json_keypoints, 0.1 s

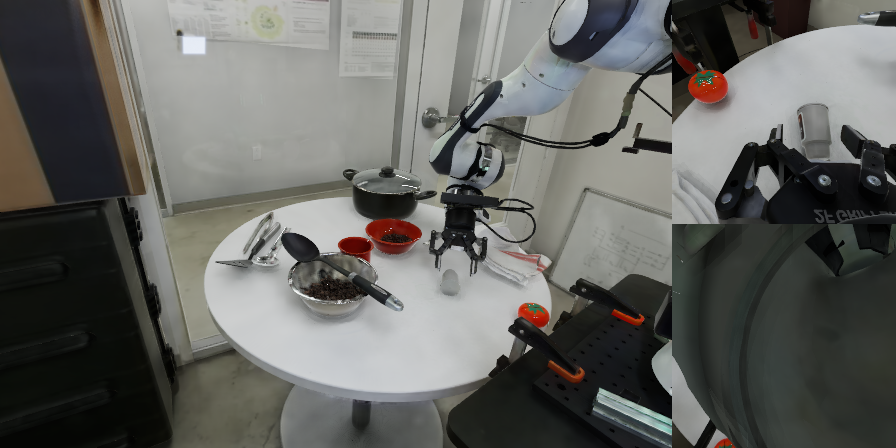R 458 -104 41, -50 62 -61, 78 63 0, 73. Camera 27 546 520, 74 -51 -44, -56 -83 1
{"arm": {"points": [518.0, -178.4, 114.1, 421.6, -133.4, 41.6, 494.4, -75.0, 41.2]}}

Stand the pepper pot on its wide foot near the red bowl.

{"arm": {"points": [517.0, -177.0, 113.4, 420.3, -133.1, 40.5, 493.4, -74.1, 39.5]}}
